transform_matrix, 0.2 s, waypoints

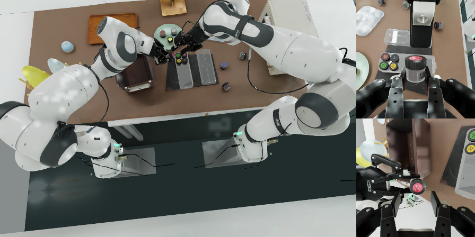R 359 -39 259, -6 71 -71, 5 -70 -71, 56. L 357 6 216, 4 -65 -76, -99 -11 4, 33. Camera -209 7 1086, 28 -2 -96, -10 -99 -1
right matrix: 0.997 0.054 -0.062 0.359 0.082 -0.703 0.706 -0.039 -0.006 -0.709 -0.705 0.259; gripper: 0.056
left matrix: 0.108 -0.993 0.039 0.357 -0.754 -0.107 -0.648 0.006 0.648 0.041 -0.760 0.216; gripper: 0.033

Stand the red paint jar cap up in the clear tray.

right matrix: 0.997 0.055 -0.062 0.358 0.083 -0.703 0.706 -0.039 -0.005 -0.709 -0.706 0.259
left matrix: 0.062 -0.997 0.054 0.356 -0.733 -0.082 -0.676 -0.012 0.678 0.002 -0.735 0.237; gripper: 0.000
